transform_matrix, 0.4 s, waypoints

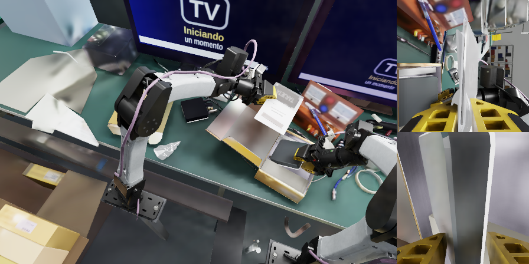R 305 -215 80, 11 58 -81, -22 -78 -58, 34. L 420 -60 226, 19 -94 -30, -4 -31 95, 8. Camera -123 -3 750, 52 20 -83, 35 -94 0
right matrix: 0.970 -0.217 0.108 0.305 -0.240 -0.782 0.575 -0.215 -0.040 -0.584 -0.811 0.080; gripper: 0.034
left matrix: 0.981 -0.042 0.188 0.420 0.166 -0.311 -0.936 -0.060 0.098 0.949 -0.298 0.226; gripper: 0.008

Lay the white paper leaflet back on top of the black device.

right matrix: 0.971 -0.208 0.115 0.307 -0.237 -0.798 0.554 -0.212 -0.023 -0.566 -0.824 0.068; gripper: 0.000
left matrix: 0.981 -0.042 0.188 0.420 0.165 -0.311 -0.936 -0.060 0.098 0.949 -0.298 0.226; gripper: 0.000
